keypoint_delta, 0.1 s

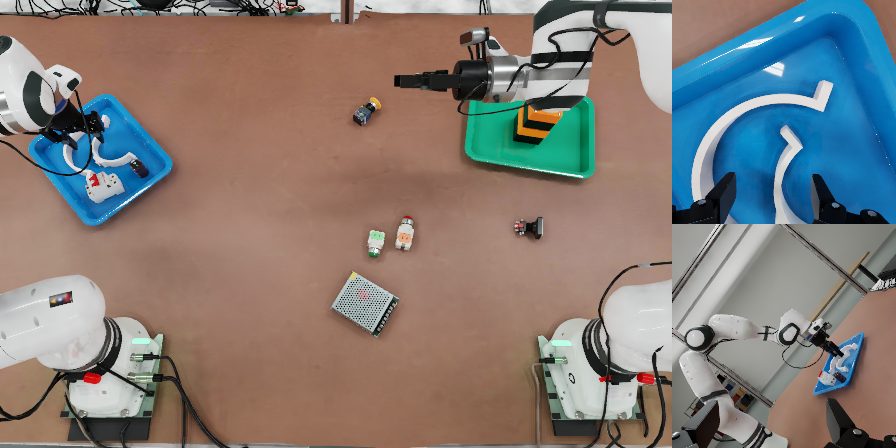R 111 685 557, -100 0 -1, 0 77 64, 89. L -663 992 615, -1 100 1, 96 0 29, 65. Camera 1037, -1 93 36, 100 1 0

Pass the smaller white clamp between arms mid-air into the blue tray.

R500500500500500500500500500 L504456492525501504477501491
